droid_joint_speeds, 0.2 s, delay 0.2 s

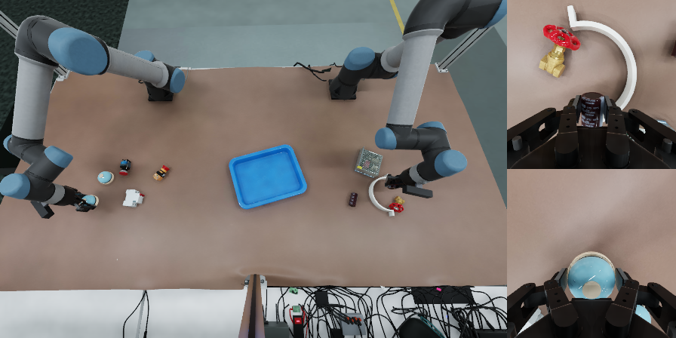R joints -208 -53 85 -122 -90 13, 669 -732 63, 0 0 -100, -66 -75 0, 62. L joints -182 -65 103 -128 -90 12, 588 648 68, -1 0 -100, -23 -97 0, 29. Camera 828 35 938, -34 -2 -94, -1 100 -2

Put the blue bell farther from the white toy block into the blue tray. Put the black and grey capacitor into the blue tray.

[0.00, 0.00, -0.02, 0.01, 0.00, 0.00, 0.74, 0.00, -0.01, -0.01, 0.02, 0.00, 0.00, 1.00]
